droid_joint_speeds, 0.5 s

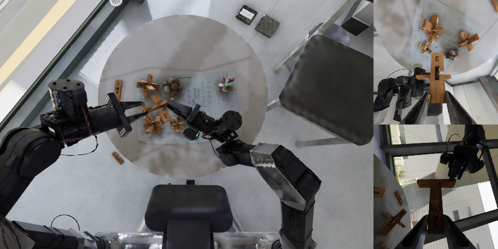R joints 40 116 -71 -69 28 -98, 446 59 619, 46 87 15, 7 -21 97, 25. L joints -26 86 -101 36 -18 -142, 419 132 678, 39 -67 -63, 88 47 5, 25. Camera 302 0 1161, 15 2 -99, 0 -100 -2

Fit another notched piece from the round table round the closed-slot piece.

[0.00, 0.00, 0.00, 0.00, 0.00, 0.00, 1.00, -0.02, 0.03, -0.03, 0.01, 0.02, -0.01, 1.00]
